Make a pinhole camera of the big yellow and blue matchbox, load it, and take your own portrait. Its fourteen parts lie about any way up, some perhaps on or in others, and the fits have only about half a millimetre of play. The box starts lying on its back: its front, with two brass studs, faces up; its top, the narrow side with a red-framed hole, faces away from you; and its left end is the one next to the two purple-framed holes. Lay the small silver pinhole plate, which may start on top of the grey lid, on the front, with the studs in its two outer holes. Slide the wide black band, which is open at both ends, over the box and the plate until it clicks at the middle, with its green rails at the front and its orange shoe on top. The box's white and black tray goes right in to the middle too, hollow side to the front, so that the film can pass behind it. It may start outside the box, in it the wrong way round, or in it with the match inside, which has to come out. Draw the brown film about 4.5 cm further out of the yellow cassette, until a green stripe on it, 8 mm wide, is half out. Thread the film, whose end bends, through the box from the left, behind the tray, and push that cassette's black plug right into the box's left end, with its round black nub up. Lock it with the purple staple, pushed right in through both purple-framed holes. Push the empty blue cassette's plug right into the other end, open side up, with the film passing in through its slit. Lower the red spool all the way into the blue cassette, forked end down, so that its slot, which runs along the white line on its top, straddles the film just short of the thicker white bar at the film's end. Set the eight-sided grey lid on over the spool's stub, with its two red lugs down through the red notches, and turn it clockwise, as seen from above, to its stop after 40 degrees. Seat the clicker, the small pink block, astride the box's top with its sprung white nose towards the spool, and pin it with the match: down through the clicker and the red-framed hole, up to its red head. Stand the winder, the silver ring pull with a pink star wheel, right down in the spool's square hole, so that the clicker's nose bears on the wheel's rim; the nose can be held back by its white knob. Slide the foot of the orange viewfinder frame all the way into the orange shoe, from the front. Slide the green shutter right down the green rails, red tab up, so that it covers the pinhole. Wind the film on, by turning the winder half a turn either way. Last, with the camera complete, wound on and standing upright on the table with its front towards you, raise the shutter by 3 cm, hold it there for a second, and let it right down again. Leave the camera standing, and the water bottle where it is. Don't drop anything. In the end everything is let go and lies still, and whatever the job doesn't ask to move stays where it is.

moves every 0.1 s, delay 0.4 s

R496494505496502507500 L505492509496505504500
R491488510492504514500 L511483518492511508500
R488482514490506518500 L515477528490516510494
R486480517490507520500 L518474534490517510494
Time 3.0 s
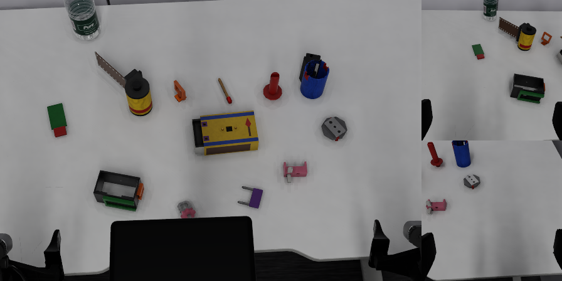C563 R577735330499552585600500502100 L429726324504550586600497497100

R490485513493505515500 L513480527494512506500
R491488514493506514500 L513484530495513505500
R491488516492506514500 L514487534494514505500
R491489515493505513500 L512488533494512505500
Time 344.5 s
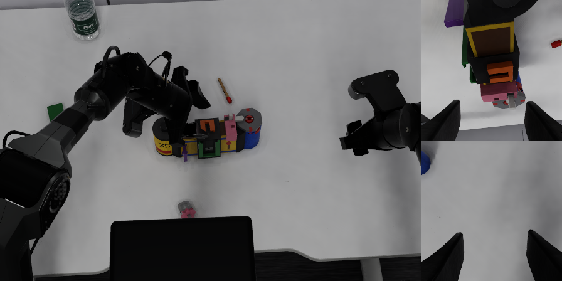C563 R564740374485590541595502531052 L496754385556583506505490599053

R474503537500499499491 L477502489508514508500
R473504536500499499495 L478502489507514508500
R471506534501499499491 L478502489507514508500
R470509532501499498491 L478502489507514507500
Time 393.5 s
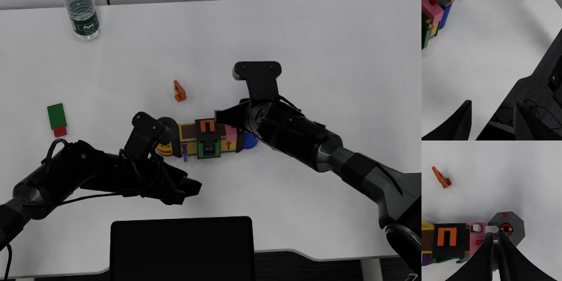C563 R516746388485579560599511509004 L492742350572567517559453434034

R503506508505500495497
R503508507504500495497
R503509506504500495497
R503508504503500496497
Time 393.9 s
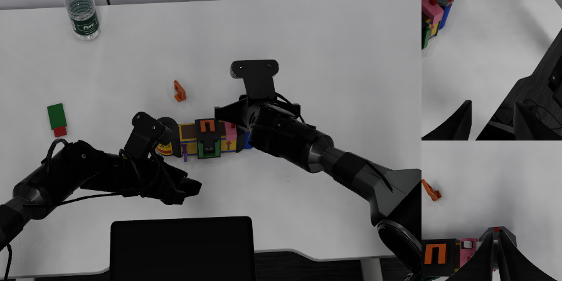C563 R517747392492575566600505507004 L492742350572567517559453434034

R502505502502500497497
R501503501
R500503501
R500503501
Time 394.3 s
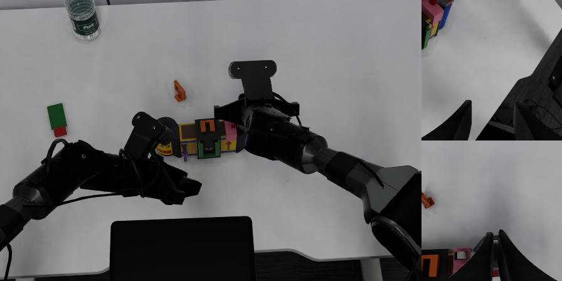C563 R518749394495572569600501506004 L492742350572567517559453434034

R500503500
R500502500
hold
hold
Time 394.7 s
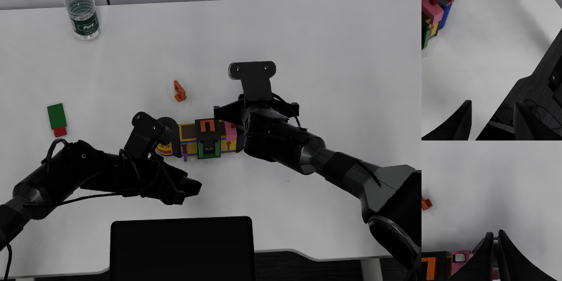C563 R517749395496572570600501506004 L492742350572567517559453434034

hold
hold
hold
R501501499
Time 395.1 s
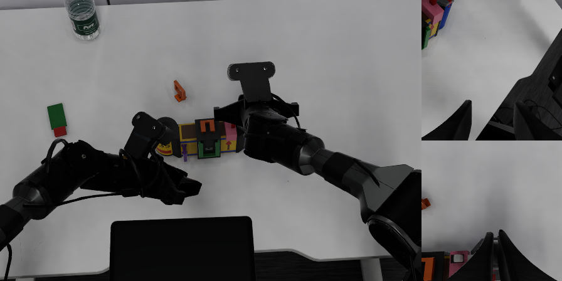C563 R518750395496571570600499506004 L492742350572568517559453434034

R502502498
R502502499
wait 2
R499498500
R499498500
hold
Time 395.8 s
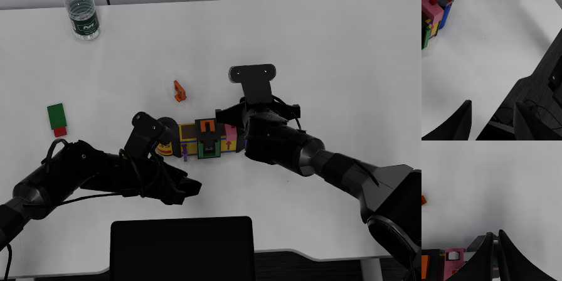C563 R519751394497572570600498506004 L492742350572568517559453434034

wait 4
R499501500500499500497
R499503500
R499504500
R499506500
R500507499
R500509499
R500509499
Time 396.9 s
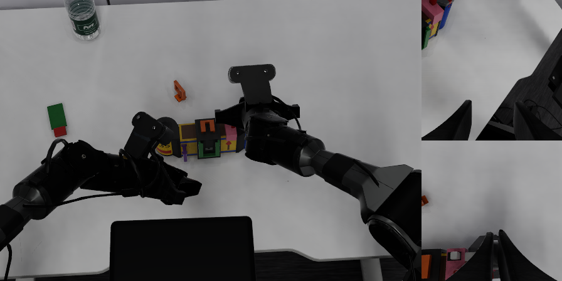C563 R518751394496571570600499507004 L492742350572568517559453434034

R500508499
R501508499
R501508499
R501508499
